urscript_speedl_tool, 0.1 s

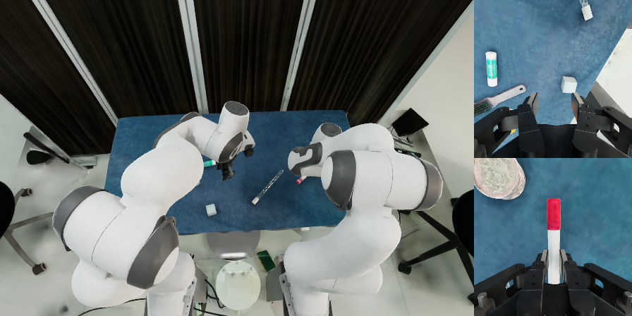R 320 1096 514, 1 100 0, 64 -1 -77, 14. L -51 950 445, -17 97 -16, 40 -8 -91, 43. Camera 1160, 1 88 47, 100 -1 0

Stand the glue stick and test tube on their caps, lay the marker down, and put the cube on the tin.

speedl(in_tool([0.099, 0.238, 0.026, -0.02, 0.00, 0.13]), a=5) # right
rq_move(254) # right
speedl(in_tool([0.253, 0.075, 0.081, -0.09, -0.29, -0.47]), a=5) # left
rq_move(126) # left
